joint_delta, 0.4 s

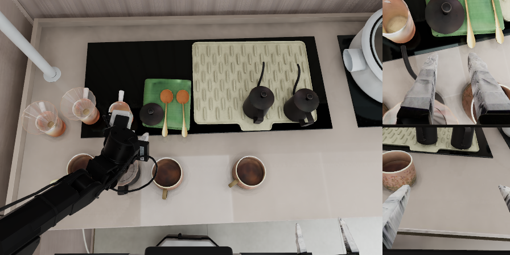R joints 0 2 -2 2 4 -3, 130 -322 136, 98 7 -17, 7 -100 4, 101. L joints -37 97 -59 3 16 -21, 357 128 133, 67 -20 -72, -18 -98 11, 33. Camera 154 -1 853, 30 -1 -95, 0 -100 1

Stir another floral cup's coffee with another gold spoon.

L450584473445565432501
